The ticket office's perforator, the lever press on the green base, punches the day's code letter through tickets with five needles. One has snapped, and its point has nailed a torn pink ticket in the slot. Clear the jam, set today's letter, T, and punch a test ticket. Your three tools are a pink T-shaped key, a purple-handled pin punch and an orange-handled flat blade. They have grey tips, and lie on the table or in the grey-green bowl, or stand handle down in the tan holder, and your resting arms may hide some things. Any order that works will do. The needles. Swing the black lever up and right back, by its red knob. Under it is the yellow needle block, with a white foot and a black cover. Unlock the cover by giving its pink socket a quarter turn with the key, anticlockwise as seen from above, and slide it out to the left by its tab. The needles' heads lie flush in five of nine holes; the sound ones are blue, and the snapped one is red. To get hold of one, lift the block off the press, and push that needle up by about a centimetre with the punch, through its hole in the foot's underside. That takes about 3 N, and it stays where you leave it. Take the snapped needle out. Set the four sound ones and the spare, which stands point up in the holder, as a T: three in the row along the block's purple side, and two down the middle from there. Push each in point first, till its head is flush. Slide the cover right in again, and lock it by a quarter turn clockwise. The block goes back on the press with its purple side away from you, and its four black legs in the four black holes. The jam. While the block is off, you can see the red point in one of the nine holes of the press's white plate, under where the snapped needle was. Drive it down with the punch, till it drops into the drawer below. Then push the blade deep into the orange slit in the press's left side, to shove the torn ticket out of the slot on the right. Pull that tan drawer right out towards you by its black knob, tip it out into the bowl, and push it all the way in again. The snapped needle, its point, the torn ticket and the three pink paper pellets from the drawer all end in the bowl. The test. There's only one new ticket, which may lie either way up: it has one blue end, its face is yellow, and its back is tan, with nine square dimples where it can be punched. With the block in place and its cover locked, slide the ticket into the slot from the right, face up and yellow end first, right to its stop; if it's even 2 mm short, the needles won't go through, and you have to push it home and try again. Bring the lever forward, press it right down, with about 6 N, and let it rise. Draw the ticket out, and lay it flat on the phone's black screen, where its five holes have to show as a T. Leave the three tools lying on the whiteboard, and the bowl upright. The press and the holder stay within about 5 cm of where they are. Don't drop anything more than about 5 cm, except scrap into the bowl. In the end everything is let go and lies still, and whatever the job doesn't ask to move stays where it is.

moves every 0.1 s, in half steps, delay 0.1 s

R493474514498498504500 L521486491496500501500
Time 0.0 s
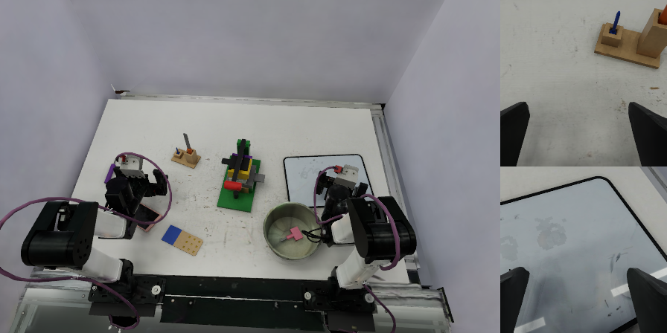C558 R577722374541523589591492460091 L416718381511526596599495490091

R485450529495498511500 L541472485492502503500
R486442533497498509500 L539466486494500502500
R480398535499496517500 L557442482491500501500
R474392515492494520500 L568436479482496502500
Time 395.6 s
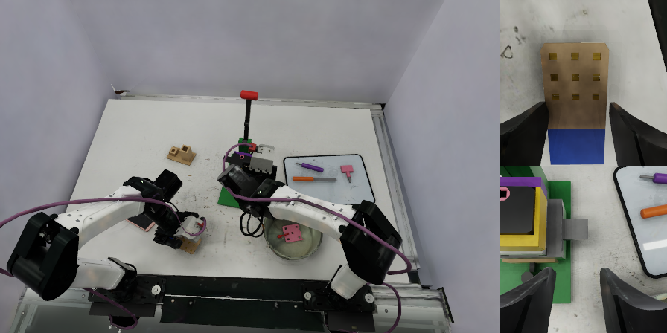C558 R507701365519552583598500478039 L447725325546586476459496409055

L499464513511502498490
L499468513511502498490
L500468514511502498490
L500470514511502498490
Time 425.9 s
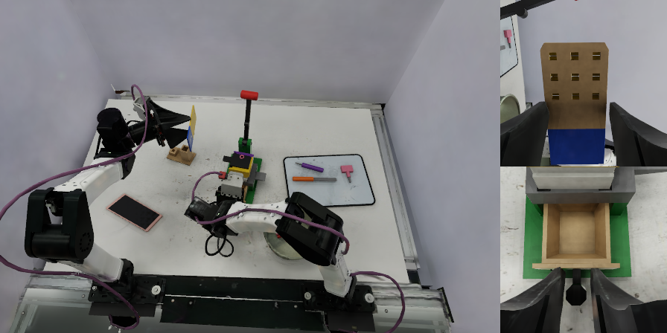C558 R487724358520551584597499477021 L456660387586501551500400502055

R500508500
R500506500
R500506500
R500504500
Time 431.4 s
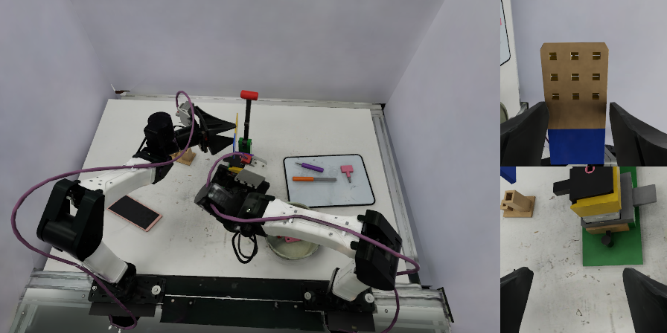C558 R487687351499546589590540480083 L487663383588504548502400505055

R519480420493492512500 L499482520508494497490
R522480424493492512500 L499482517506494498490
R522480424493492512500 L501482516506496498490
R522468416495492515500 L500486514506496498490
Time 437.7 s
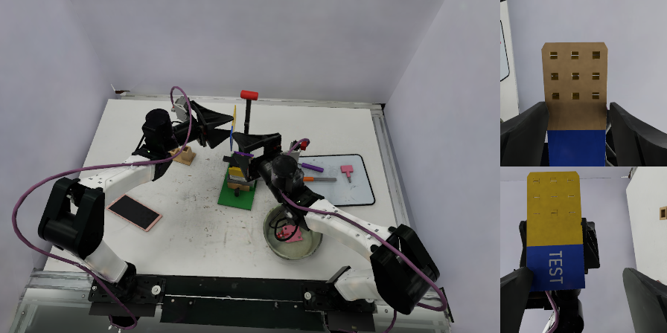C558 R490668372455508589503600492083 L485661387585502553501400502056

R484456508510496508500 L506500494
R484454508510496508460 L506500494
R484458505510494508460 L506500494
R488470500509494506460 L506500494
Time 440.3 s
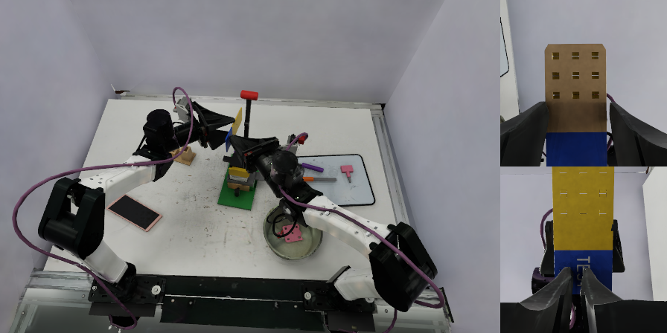C558 R487661373452502587498600497037 L486661386586502551501400502056

R503508505499504498540
R504508507499504498539
R504508507499506498525
R504508507
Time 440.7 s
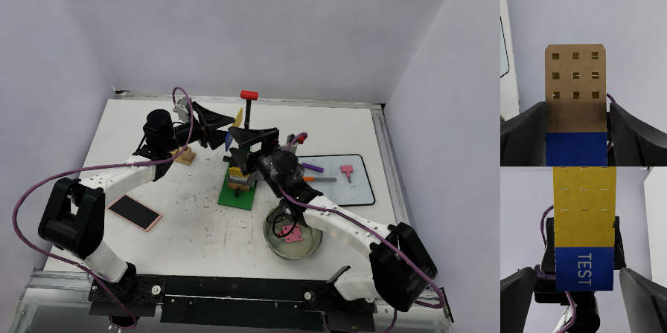C558 R487661373451502587498600497079 L486661386586502551502400502056

R504508507
R505508508
R507508507
R503508508499512498500
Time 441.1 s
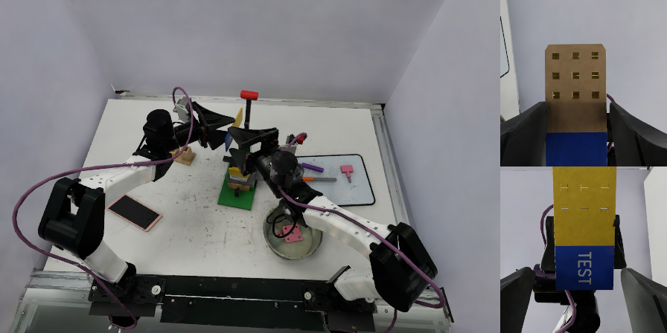C558 R487661373452502588499600497079 L486661386586502551502400502056

R497508507498520497500
R491506504498528497500
R488500503498534497500
R495492511501536497500
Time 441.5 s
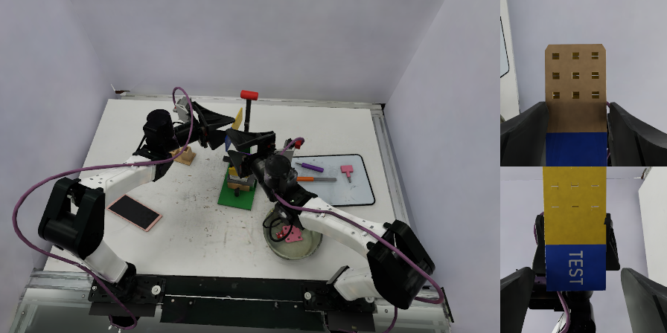C558 R484664372459504591500600496079 L486661386586502551502400502056

R500486514501540497500
R504486517501544497500
R503488512501540497500
R507492510499530498500
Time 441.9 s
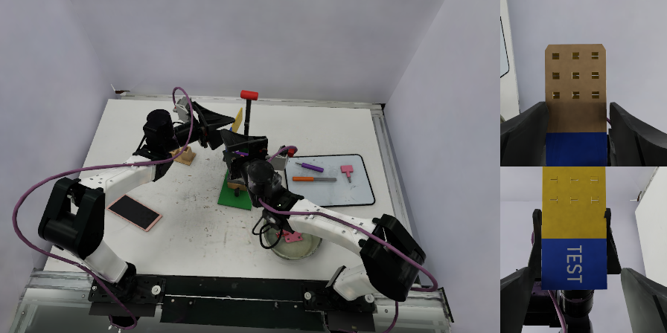C558 R481663372474504597501600496079 L486661386586502551502400502056

R515494512499520498500
R515492512499514498500
R510492508499508498500
R504492507
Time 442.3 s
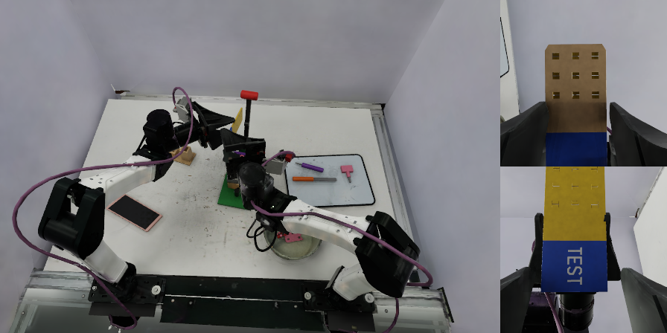C558 R483663373483504598501600496079 L486661386586502551501400502056

R501496504
hold
hold
hold
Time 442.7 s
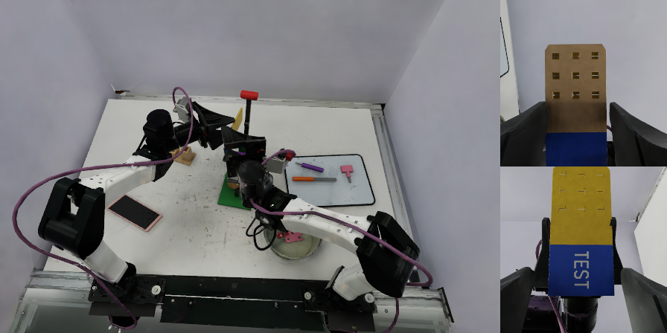C558 R483662373484504599501600496079 L486661386586502551501400502055

hold
hold
hold
hold
R500496500501498502460
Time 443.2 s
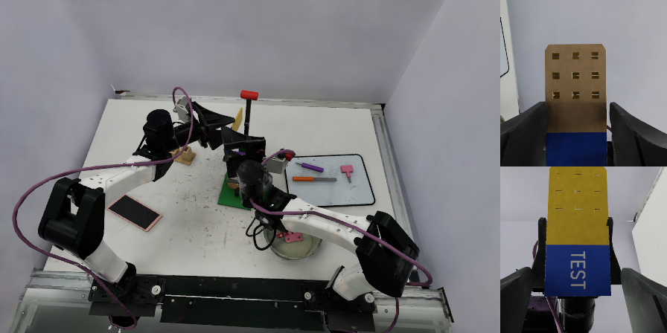C558 R483662373484505599502600496079 L486661386586502551501400502055

R500496500501498502460
R499498498501498502460
R498498497501498502460
R498498497501498502460
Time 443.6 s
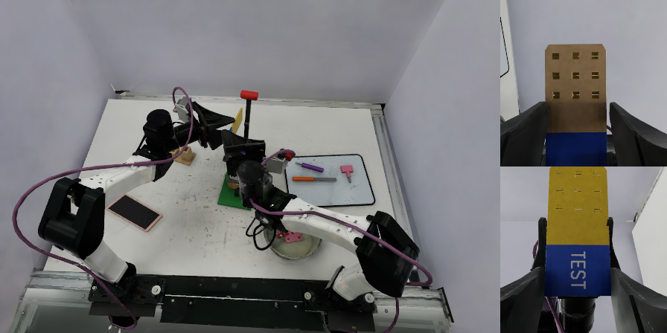C558 R483662373484505599502600496055 L486661386586502551501400502055

R499498498501498502460
hold
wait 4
L500500500500500500522
L500500500500500500522
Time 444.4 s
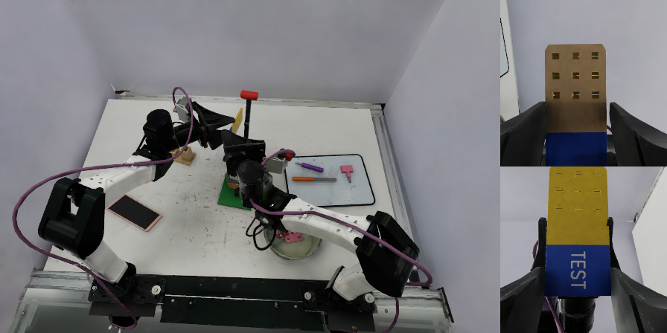C558 R483662373484504599502600496055 L486661386586502551501400502055

L500500500500500500521
hold
R504506499
R504508499
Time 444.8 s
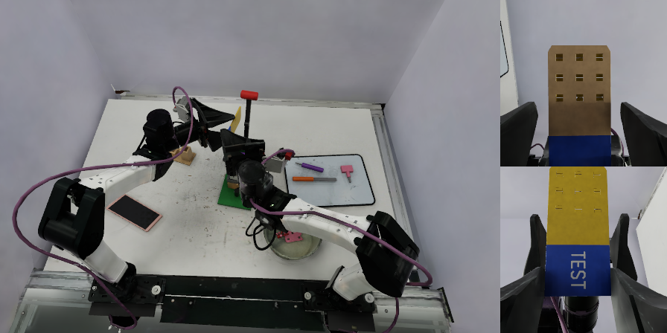C558 R482661373482503598500600497055 L486660386586502551501400502076

R504506499
R504508499 L478502495
R504508499 L457502493
R503508501 L434502486
R503506501 L410504480
R510506501502496492490 L426498479503500508500
R514510500506490484490 L454492480510500515500
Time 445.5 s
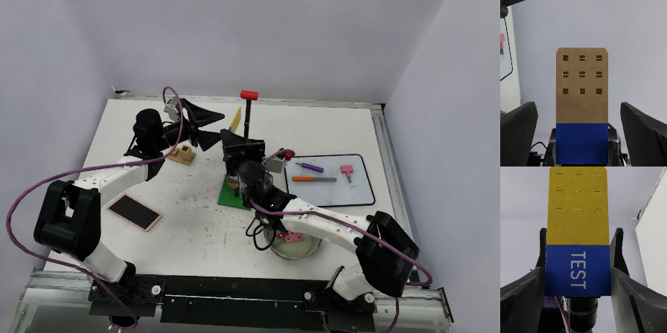C558 R482662373482503598501600497055 L477661387585502553501400502076

R526512500512482475490 L477494487515498531500
R533504502521474470490 L481500496520494542500
R533496502526468466490 L476494506525490548500
R528490499529464464490 L471496510528486553500
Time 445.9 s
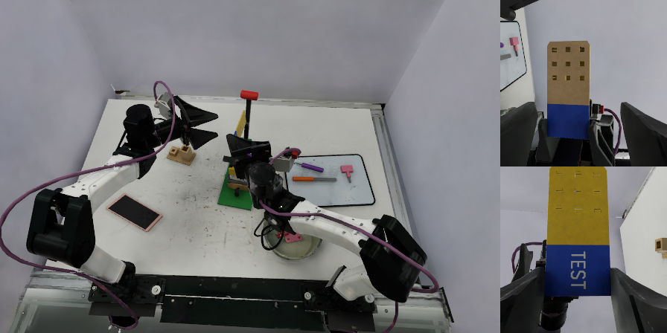C558 R489667374475504597515599500055 L474658387584509554514401494076

R521488496531460463490 L466502513526484557500
R519490492531458460490 L464510514524482558500
R518492491531456460490 L464514514522482559500
R518494488531456460490 L464514511522484559500
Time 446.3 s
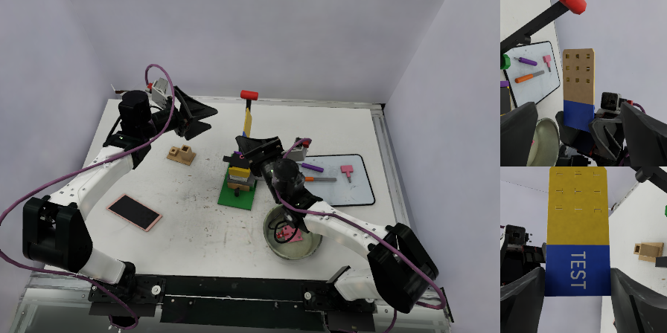C558 R496669375461501592531594512055 L470656391576519562537409483076

R517494486531454460490 L465512509525484560500
R516496485533454459490 L467506508525484560500
R518498483533454459490 L468506506525486560500
R518504483532454457490 L467502508525486560500
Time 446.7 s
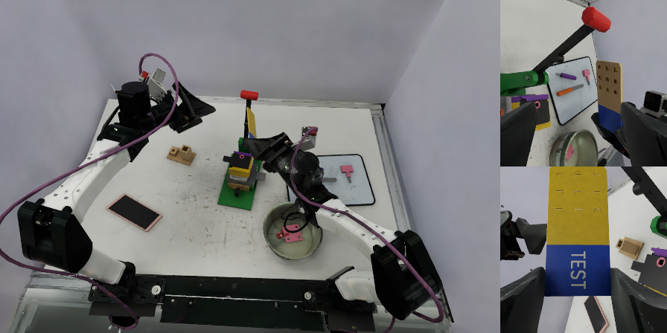C558 R502670376446500584543586528055 L467656394565530570560423477076

R520508482529454457490 L465500509527484559500
R521510481529454457490 L463502510527484559500
R522506483529454457490 L463504510525484560500
R523498487532454457490 L460498512525484560500
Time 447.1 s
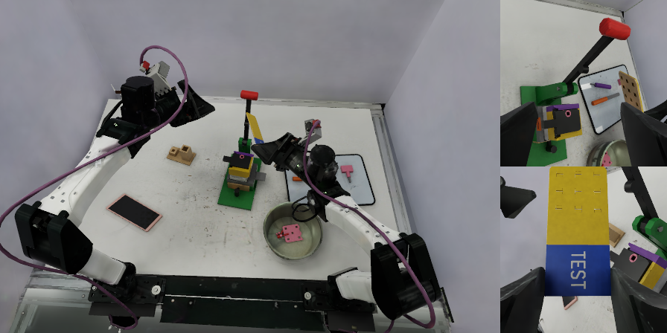C558 R508674375432505573552573543055 L464656396552535578578444473076

R523492492535454458490 L459494515527482559500
R523494495535456458490 L461496516527482559500
R524508496532456457490 L459502517525482560500
R527520497529456457490 L460500519525482560500
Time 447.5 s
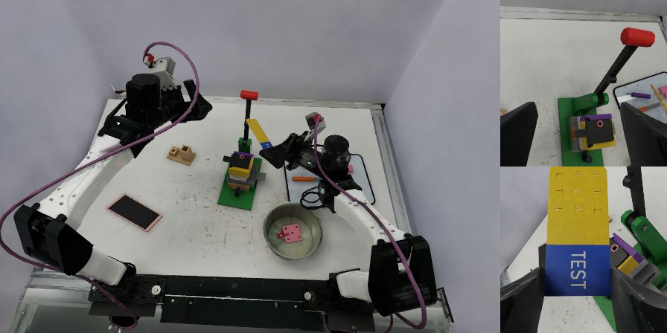C558 R513675375422510561555557561055 L461654399538534586591468472076

R529526497527456458490 L459496522525482560500
R534532497527456458490 L460496524525482560500
R533542495527456458490 L469498518518486546500
R534550494527456458490 L476500514514490532500
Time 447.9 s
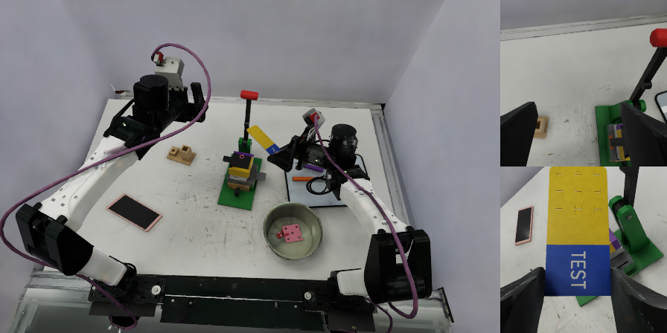C558 R518680375415521549553538576055 L457654401525533591597494476076

R533566492527458461490 L482498509508492519500
R535576491524458463490 L488498508505496511500
R526562492520466472490 L493500504503498508500
R523562495520466475490 L497502502503498508500
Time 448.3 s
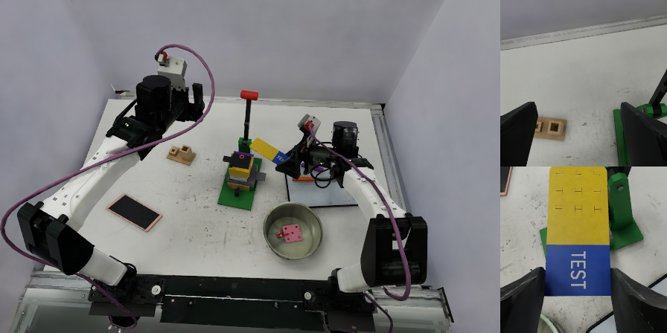C558 R524692375414534537546522586055 L455653402521532593598500478076

R524562496522468479490
R523560502520468480490
R526566502520470480490
R524560503520470480490 L500504500
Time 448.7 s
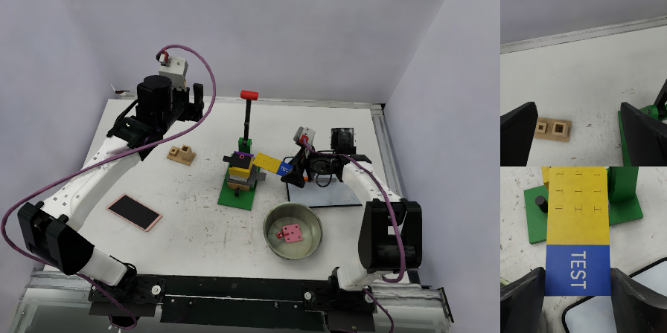C558 R527703374414543529537511592055 L455653402519531593598504479076

R522554505520474482490 L500504500
R520538508517480486490
R519530511514484488490 L502504499
R518524512512486490490
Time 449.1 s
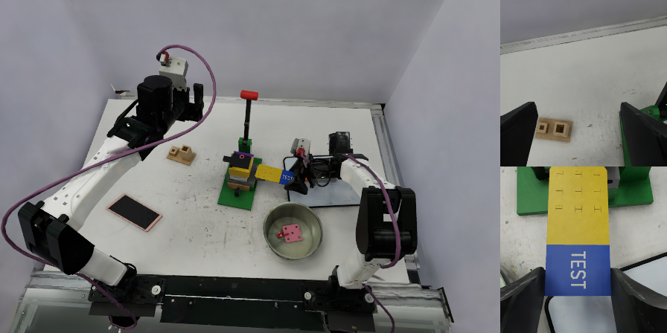C558 R530712373415548523527502596055 L455653402519531593598504479076

R518524512509490492490
R515518512507492493490
R516512513505494497490
R515510512
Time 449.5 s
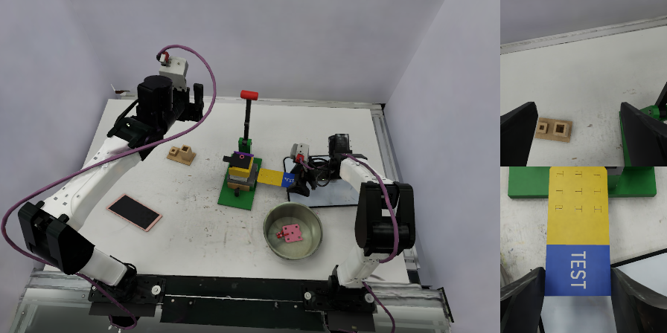C558 R531715373417551521523497597055 L455653402519531593598504479076

R515510512
R512510511
R508510512
R505508511
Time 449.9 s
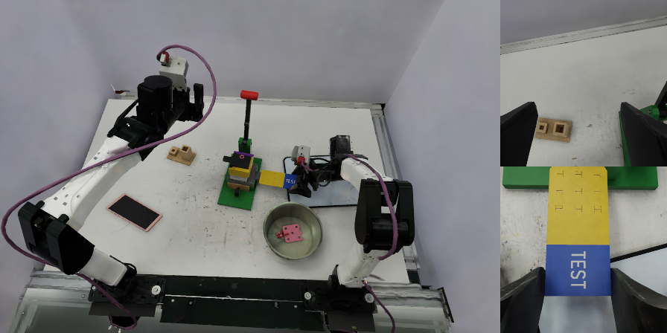C558 R533718374417552520522496598055 L455653402519531593598504479076

R504506509
R504502509
R505498511
R504498509
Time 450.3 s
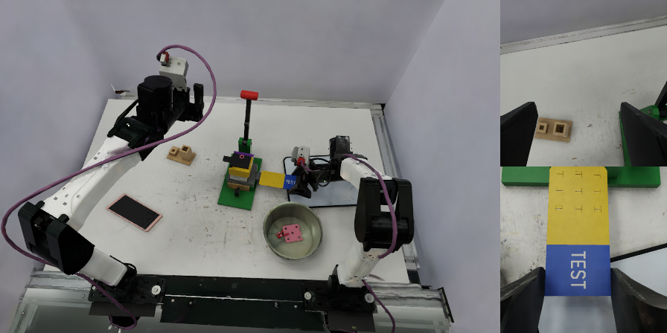C558 R533719374417552520521497598055 L455653402519531593598504479076

R504498509
R504498509
R501494509
R499490506
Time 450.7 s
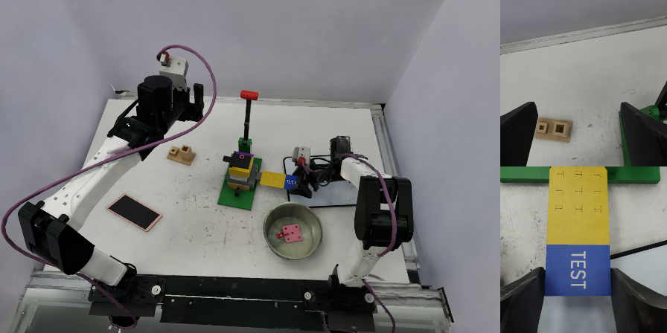C558 R534719375417552520522497598055 L455653402519531593598504479076

R496492501
R495496496
R495496496
R495496496
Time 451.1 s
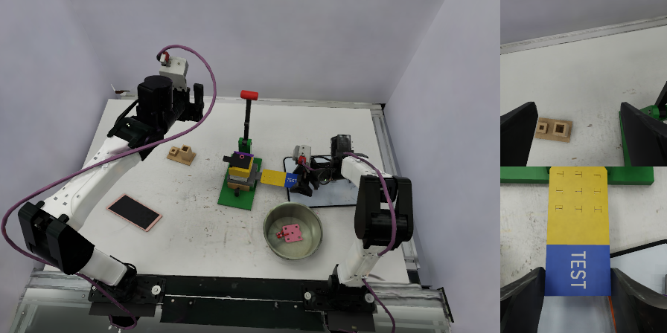C558 R534719375417552521522496598055 L455653402519531593598504479076

R496496498
R496496498
hold
hold
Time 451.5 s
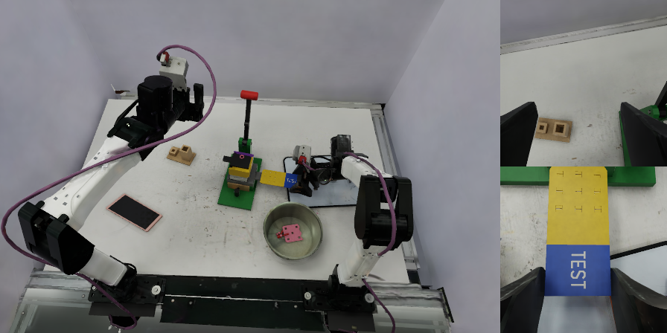C558 R534719375416551520522497598055 L455653402519531593598504479076

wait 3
R498506504501500497490
R497512507502500496490
R498514508504500495490
R501514509504502495490
R503514508503502493490
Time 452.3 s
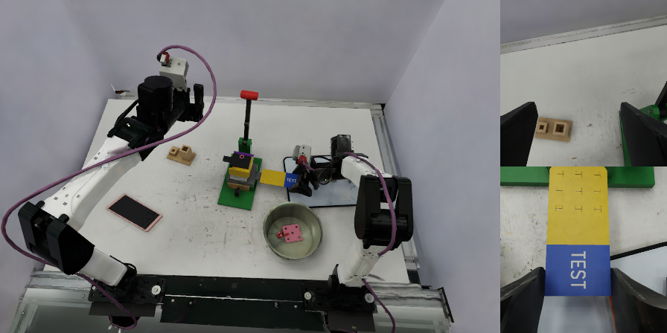C558 R533718375416550521521496598055 L455653402519531593598504479076

R501514504
R501516502
R497516502499502496490
R492516503
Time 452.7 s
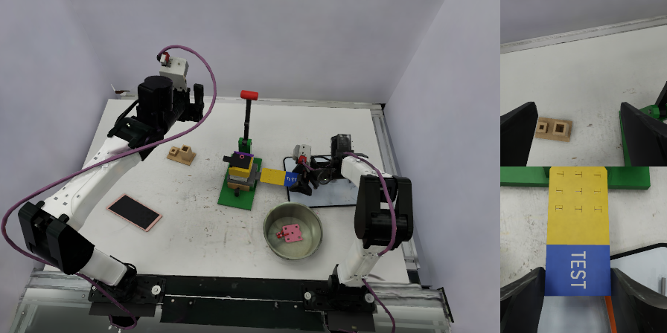C558 R533718376416550522522494597055 L455653402519531593598504479076

R488516500497502499490
R486518497
R491518497
R495518492
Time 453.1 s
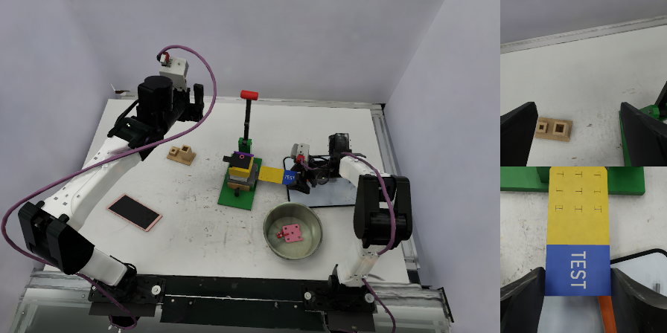C558 R532718378416549523522492597055 L455653402519531593598504479076

R498520489493502497490
R498520487493502497490
R498520487493500497490
R500522486493500497490
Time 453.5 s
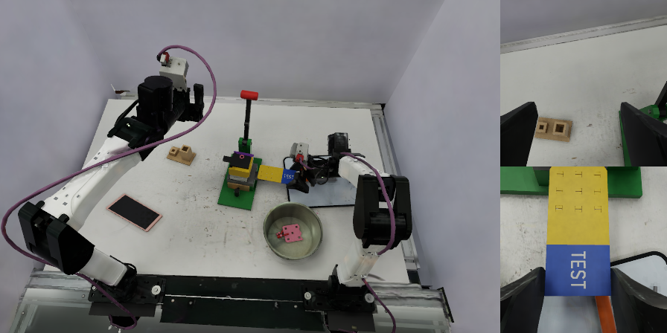C558 R531718378416549523522492597055 L455653402519531593598504479076

R501520487493500497490
R501514490
R501506494
R501502497
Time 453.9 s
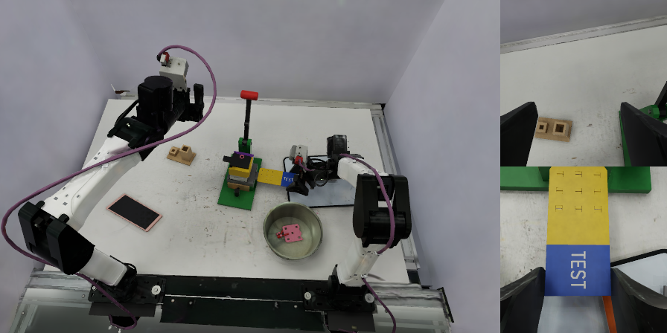C558 R531720377416550522522494597055 L455653402519531593598504479076

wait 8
R493502500
R486502500
R486502500
R483500504
R486496507501502502490
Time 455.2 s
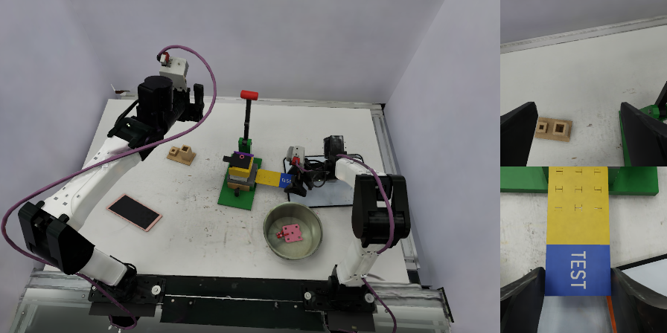C558 R529721376417551520521496598055 L455653402519531593598504479076

R485494510
R483494511
R483494511
R483494511
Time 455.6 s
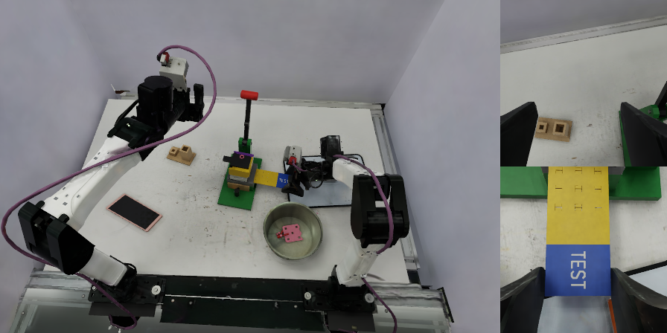C558 R527721376417552520521496598055 L455653402519531593598504479076

R488494510
R491494508
R494494506
R496494505
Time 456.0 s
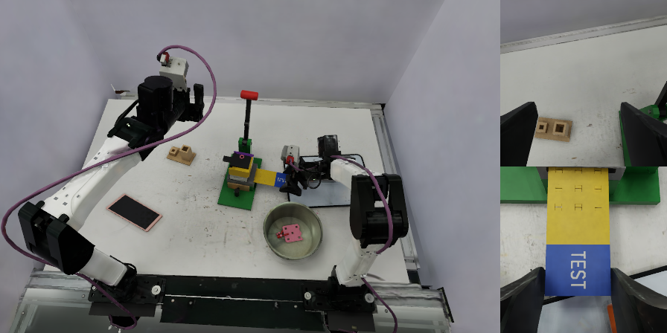C558 R526721377417552521522496598055 L455653402519531593598504479076

R496494505
R497494507
R499494506
R499494506
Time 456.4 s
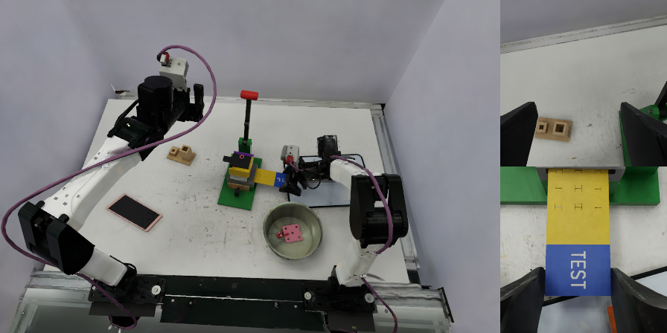C558 R526721377417552521522496597055 L455653402519531593598504479076

R499494506
R498494504
R499494503
R499494503
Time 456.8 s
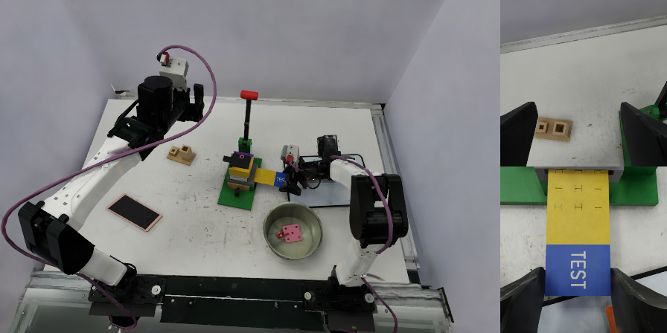C558 R526721377417551521522496597055 L455653402519531593598504479076

R498496501
R498496501
R498496501
R498496501
R498496501
R498496501
R498496501
R498496501
R498496501
R488496503 L528500506
R477494508500500500490 L558502512
R477494508 L556500513
R473494510 L564488520
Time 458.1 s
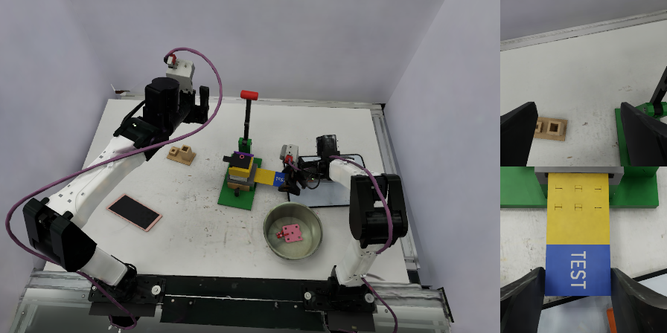C558 R524721377417551521522496597055 L461656402521533592597504476076

R475496509 L558470522507492496500
R472496511501500497490 L570458526510492493500
R476496511 L552462521508492495500
R474496512500498500490 L555472519507492496500
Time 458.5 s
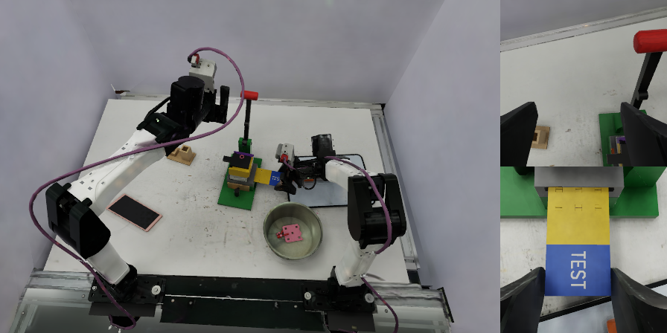C558 R521720378417552522523496597055 L475657405523534591597504474076

R470496513499498503490 L555476521505490497500
R467496515502498506490 L564470525508490497500
R470496513502498506490 L554474520506492498500
R473496513502498506490 L543480515504492499500
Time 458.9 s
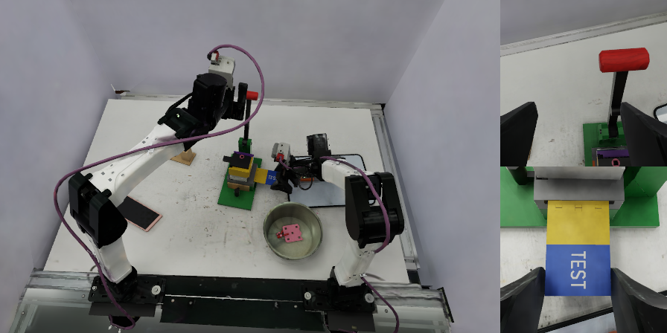C558 R518721379416551521522496597055 L486658408523533592597504475076

R474494512502498506490 L529476515503490498500
R476494511502498506490 L526470514505490497500
R479494512502498506490 L525472512505492497500
R481494510503498505490 L520478508505492497500
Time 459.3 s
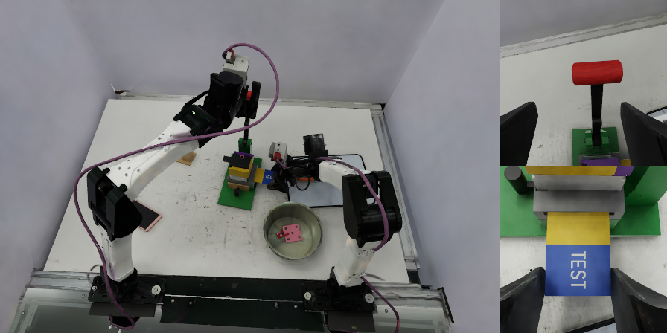C558 R515721379416550521523497597056 L492657410521533592597504476076

R481492510504498507490 L515480509505494497500
R481492510504498507490 L511478510506492498500
R482492509504498507490 L509474511506494498500
R485494510503498505490 L510472508505494497500
